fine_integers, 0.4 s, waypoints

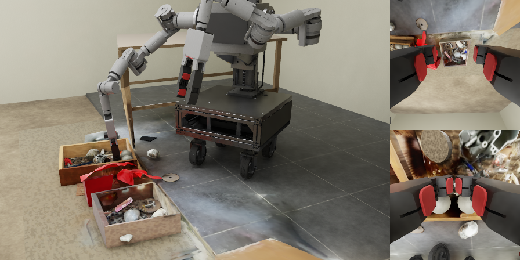R 438 -554 44, -8 8 -99, -70 -72 0, 14. L 596 29 545, 20 -14 -97, 63 78 2, 106. Base. Camera 1877 844 949, -81 -48 -34, -51 86 0
43752,-55422,4448,-28631,11629,1644,1369,59570,2940,54505,9758,27378,-960,10600,0,0,0

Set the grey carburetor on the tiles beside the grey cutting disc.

43766,-55403,4454,-28629,11630,1642,3019,59579,2951,54509,9753,27380,-952,10599,0,0,2
